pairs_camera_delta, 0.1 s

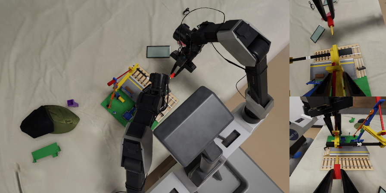R 133 -104 919, -43 62 65, -74 -66 14, 13. L 43 0 908, 0 -9 100, 63 77 7, 21. Camera 1060, 0 -21 -98

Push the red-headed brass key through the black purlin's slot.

R: position x=-9 y=+9 z=-1 rotation rx=+0.5 ry=-0.5 rz=-1.3 grip=-13 | L: position x=+0 y=+0 z=+0 rotation rx=-0.1 ry=+0.0 rz=+0.0 grip=-1
